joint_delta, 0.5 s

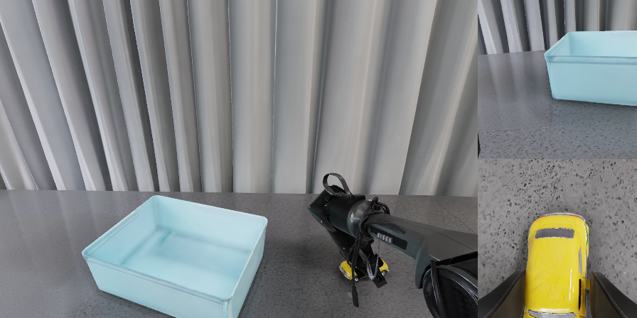R joints 16 126 -101 -36 67 108, 479 -293 30, 26 -50 -82, -96 -24 -16, 43. L joints -8 0 1 2 10 -1, 177 280 124, 99 -9 -8, -9 -99 -4, 99. Camera 7 -24 477, 92 0 -39, 0 -100 -1

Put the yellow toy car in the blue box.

R488507507502487494457
